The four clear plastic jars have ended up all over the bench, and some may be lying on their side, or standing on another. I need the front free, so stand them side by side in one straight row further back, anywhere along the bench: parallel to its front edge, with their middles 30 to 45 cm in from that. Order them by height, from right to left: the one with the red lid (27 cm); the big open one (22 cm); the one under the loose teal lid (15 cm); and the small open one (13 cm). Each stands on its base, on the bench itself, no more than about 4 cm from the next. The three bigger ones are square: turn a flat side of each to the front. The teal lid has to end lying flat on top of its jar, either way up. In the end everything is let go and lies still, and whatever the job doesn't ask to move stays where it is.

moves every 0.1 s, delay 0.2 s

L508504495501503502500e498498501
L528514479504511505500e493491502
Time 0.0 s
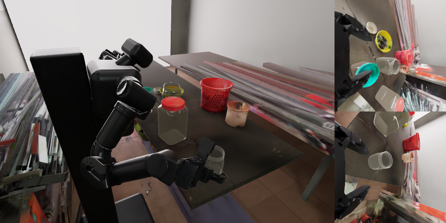C530 R551661396554559560575500434103e436639378 L446628616582558495495498400103e371628549

L552530452506523508500e487483504
L565546418504532509500e483475506
L564556383498536506500e482470508
L550556354490536503500e483468508
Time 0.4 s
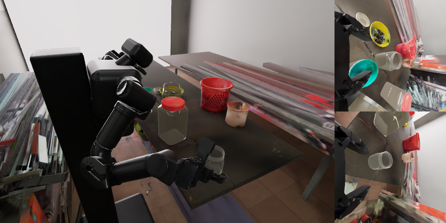C530 R551661396554559560575500434103e436639378 L461635604576563483475504403103e368624550

L521536404490521502500e490480505
L506524402486517501500e492480505
L505513383481516498500e492478506
L495507377477516499500e493478506
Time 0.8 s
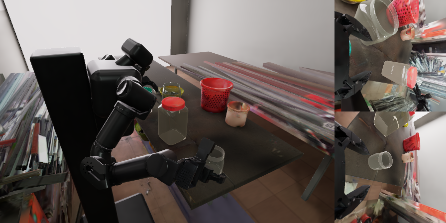C530 R551661396554559560575500434103e436639378 L478651560562560450440495420103e362614553

L491501424484509500500e496486504
L493501468493503501500e498493502
L497501492
hold
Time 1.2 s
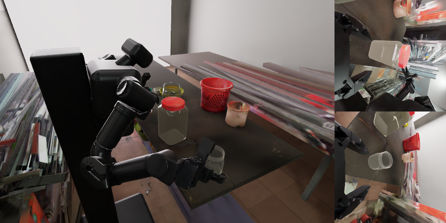C530 R551661396554559560575500434103e436639378 L478653523554545428428480434103e360608555

hold
hold
L502502500e501500501
L505512500501496501500e500503498
L508524499502492501500e498507492
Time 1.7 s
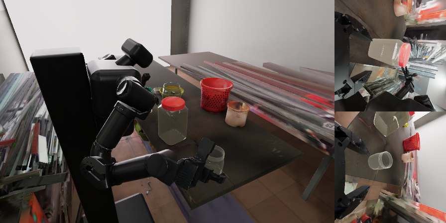C530 R551661396554559560575500434103e436639378 L477653522553544428428479434103e360607555

L510535497504488501500e496510486
L511542494504486501500e495513482
L510545489504485501500e496515479
L510546484505483501500e496516476
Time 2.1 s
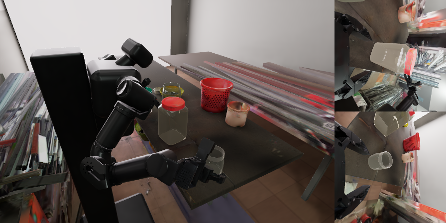C530 R551661396554559560575500434103e436639378 L481662523560548436436481426103e359610552

L510542478505483500500e496516474
L509535472504484499500e497516472
L508527470504485499500e498515472
L508518467504486498500e499514472
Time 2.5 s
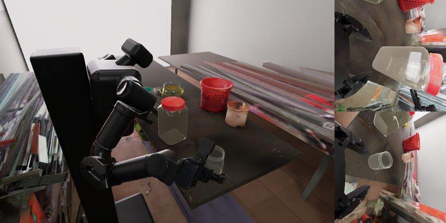C530 R551661396554559560575500434103e436639378 L486682517574553460458489410103e357616542

L508508467504488497500e499512474
L507501469503490496500e500510477
L507496474502491496500e500508481
L505496480501493497500e501506485
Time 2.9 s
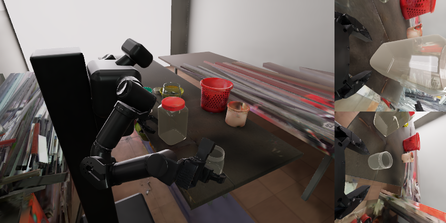C530 R551661396554559560575500434103e436639378 L489689506582553479477498403103e357621532

L504496487501496498500e501504491
L502498494e501502496
L501499499
hold
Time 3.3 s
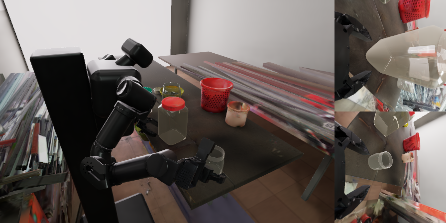C530 R551661396554559560575500434103e436639378 L490688499585551487485500401103e357623527

hold
hold
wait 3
L504499500500501500487
L507500500500501500487
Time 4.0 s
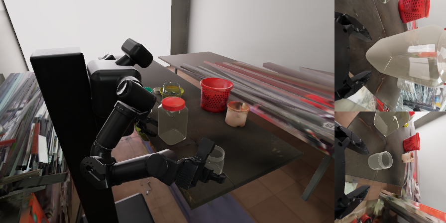C530 R551661396554559560575500434103e436639378 L490688499585551487485500401103e357623527

L508500499500500500489
L507500498499500500494
L507500497
L508501498
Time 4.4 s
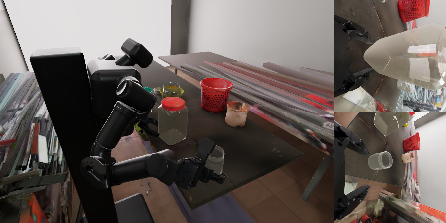C530 R551661396554559560575500434103e436639378 L492688500585551487485501401091e358625527

L508501497
L508501497
L511500498499502500500
L514500500
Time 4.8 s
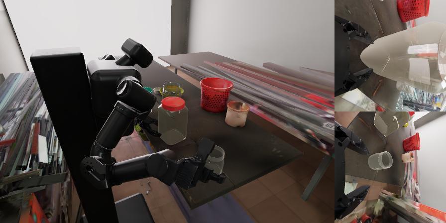C530 R551661396554559560575500434103e436639378 L495688499585550487485501401091e360628526

L514499501500502500500
L514499500
L514499499499502499500
L516499499
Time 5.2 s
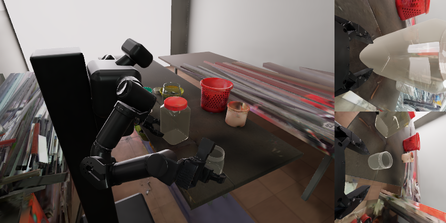C530 R551661396554559560575500434103e436639378 L500688500585551485482501402091e364632526

L510500499
L510500499499502500500
L512501498
L515500499499502500500
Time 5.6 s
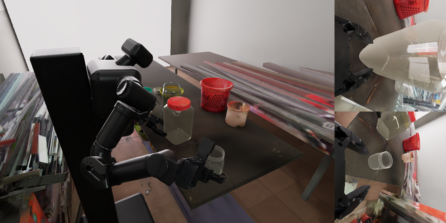C530 R551661396554559560575500434103e436639378 L505687500585550484481501402091e367635526

L510499498
L510499498499502500500
L512500497
L516500498499502500500
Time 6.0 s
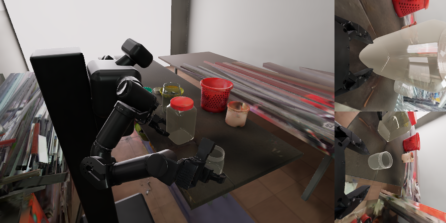C530 R551661396554559560575500434103e436639378 L509688500585550482478501402091e372639527

L510500498
L510500498
L512501496499502501500
L515500497
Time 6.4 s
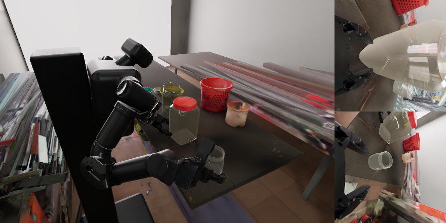C530 R551661396554559560575500434103e436639378 L514687500584550480477501403091e376642527

L510499498
L510499497499502500500
L512500496
L516499496499503500500
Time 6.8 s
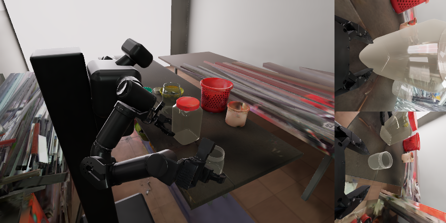C530 R551661396554559560575500434103e436639378 L519688500584550479475501403091e381645528

L510499496
L510499497
L512501496499502500500
L515500496
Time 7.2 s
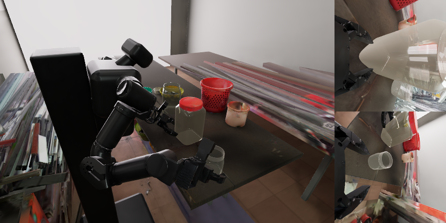C530 R551661396554559560575500434103e436639378 L523687500583550477473501404091e386648528

L510500497
L509500496499502500500
L510500495
L512500495499502500500
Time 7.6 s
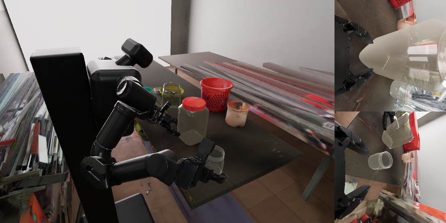C530 R551661396554559560575500434103e436639378 L528687500583550476472501404091e390650528

L511500495
L509500496499502500500
L508500496
L508500496500502501500
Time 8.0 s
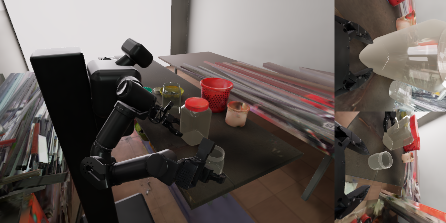C530 R551661396554559560575500434103e436639378 L532687499583550474470501405091e394651529

L507500496
L506500496
L505501496
L504501496
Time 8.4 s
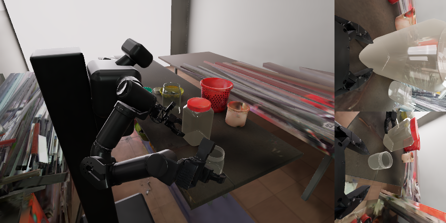C530 R551661396554559560575500434103e436639378 L535687499582550473468501405091e399652529

L504501497499502500500
L503501497e506500506
L503501497
L503502498
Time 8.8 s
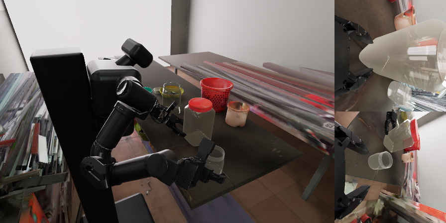C530 R551661396554559560575500434103e436639378 L537687498582550472467501406091e400653529

L503502498
L503501497
L503501497
L503501496499501501500
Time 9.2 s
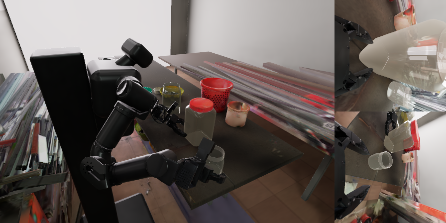C530 R551661396554559560575500434103e436639378 L539687498582550472467501406091e402653531

L503501497
L503501496e506500506
L503501496499502500500e505500507
L502501497
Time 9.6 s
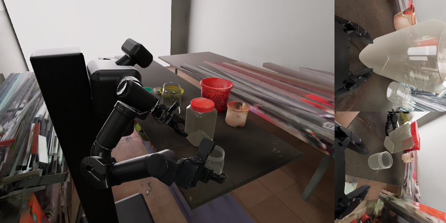C530 R551661396554559560575500434103e436639378 L540687498582550471467501406091e404653531

L501502498
L499502498
L499502498
L499501498
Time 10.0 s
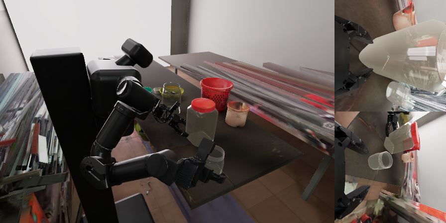C530 R551661396554559560575500434103e436639378 L541687497581550470465501406091e406653532

L499501498
L499501498
L499501498
L499501498
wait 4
L505500498
L511500497
L516498496500501500500
L517497496
L517496497
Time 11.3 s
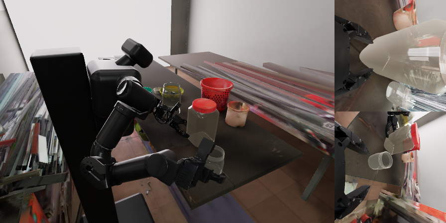C530 R551661396554559560575500434103e436639378 L542688496581551469465500406091e407654532

L517496497500501499500
L511496499e512500506
L506497501e506499506
L490489507
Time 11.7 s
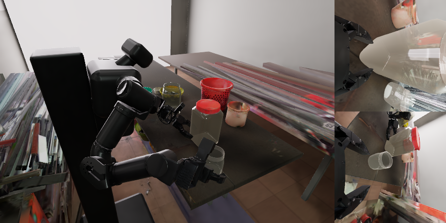C530 R551661396554559560575500434103e436639378 L548688494580551467463499407091e413654532

L476481513
L475470526
L479466535
L484460542
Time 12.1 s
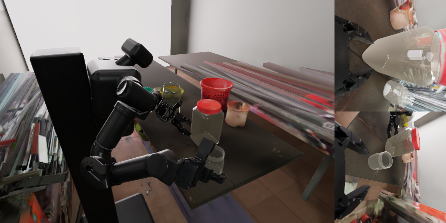C530 R551661396554559560575500434103e436639378 L545683495580550467462500407091e411654534

L483460542
L483459541
L484459541
L484459542
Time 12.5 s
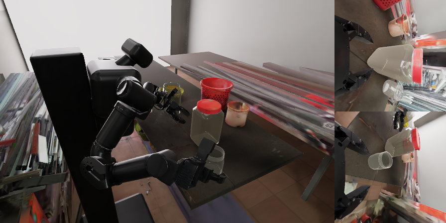C530 R551661396554559560575500434103e436639378 L536668510579550466462499408091e405650543

L484459542
L485459542
L486458542502498499500
L486456543502498498500
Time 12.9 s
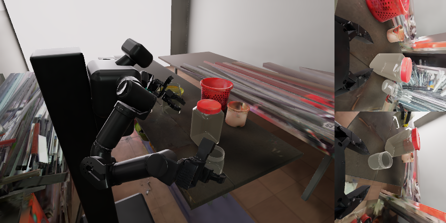C530 R551661396554559560575500434103e436639378 L528652524579551466461498408091e403647549

L486455543502498498500e503485526
L485457544502498498500e502481529
L485457546503498498500
L485458544
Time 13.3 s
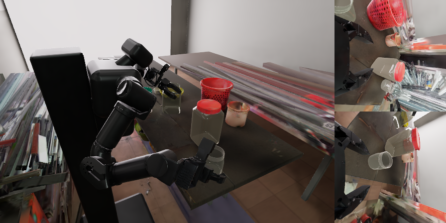C530 R551661396554559560575500434103e436639378 L521637539579551466461498408091e404642557

L485457543
L492472528
L499488513e496489510
L500498502e496495504
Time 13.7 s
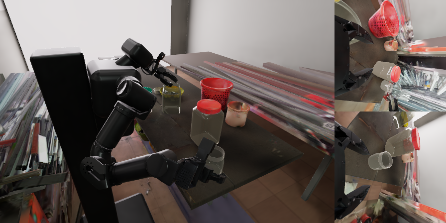C530 R551661396554559560575500434103e436639378 L515623552579551466461499408091e405635566

L499500505
L500500504
L501499504
hold
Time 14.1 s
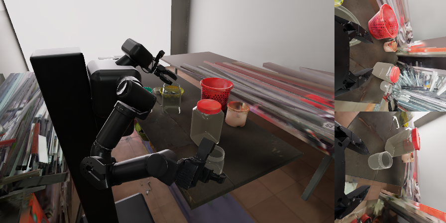C530 R551661396554559560575500434103e436639378 L515620555580550467462500408091e404632569

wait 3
L501504510501497502500e499496503
L503514537504490506500e492485512
L502524568508484510500e485470521
L496529591511478513500e481458526
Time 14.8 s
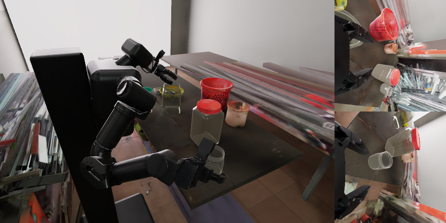C530 R551661396554559560575500434103e436639378 L516622559581552472467501406091e403630570

L488527598512477515500e482453526
L483519588512480513500e487456521
L486509559509486508500e491470513
L492506522503495504500e496486505
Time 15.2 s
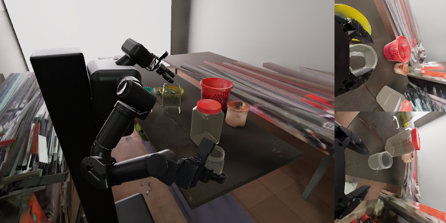C530 R551661396554559560575500434103e436639378 L514631595575566506495514401091e398617578

L497503502
L499502499
hold
hold
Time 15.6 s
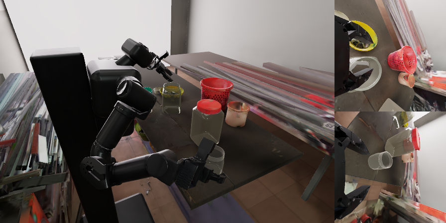C530 R551661396554559560575500434103e436639378 L512632605571569515502518402091e396611581

L499503501500500501470
L500506501500500501470
L500508500500500500475
L500509499500500500490e491493500
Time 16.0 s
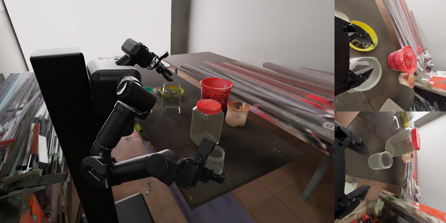C530 R551661396554559560575500434103e436639378 L512633605570570515502518402078e396610581

L500510498e490491500
L497513499
L498513498
L499512499
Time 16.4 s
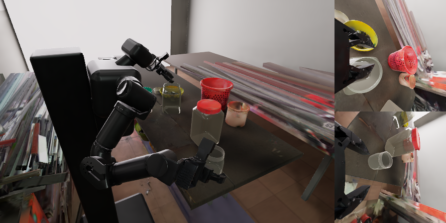C530 R551661396554559560575500434103e436639378 L512636605571569515503519402061e393609581

L500512499
L500513498e494498499
L500513498e494497499
L498513498
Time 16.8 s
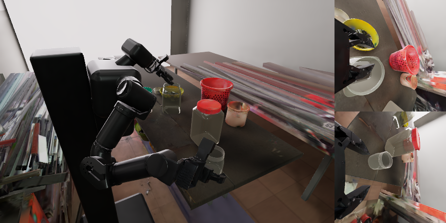C530 R551661396554559560575500434103e436639378 L512639606571569515503519402061e392610580

L498508499
L499504500500500500460
L500502499500500500460
L500501499500500500460
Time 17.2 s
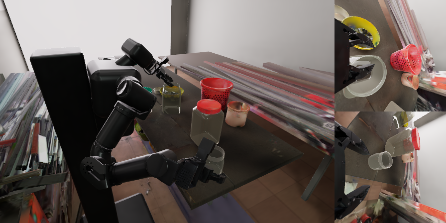C530 R551661396554559560575500434103e436639378 L512643605570570515502519402061e390609580

L500501499500500500466
L500500499500500500477
L500500499500500500489
L500501499499500500493
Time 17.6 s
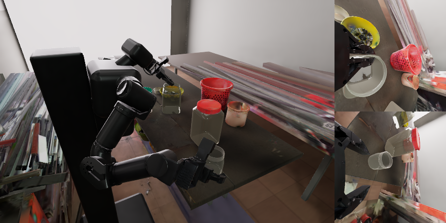C530 R551661396554559560575500434103e436639378 L512643605570570515502519402012e390609579

L500501500499500500493
L500500500500500500493
L500493499
L500485499
